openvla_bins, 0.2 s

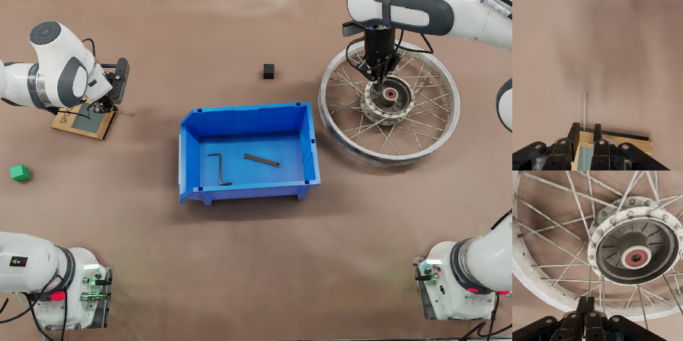R 344 -237 1026, 20 73 66, 93 -36 12, 2. L -436 -200 1123, 2 29 96, -11 95 -29, 17. Camera 1065, -1 -33 -94

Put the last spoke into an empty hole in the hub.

128 128 127 127 127 128 0 128 128 128 128 129 128 48
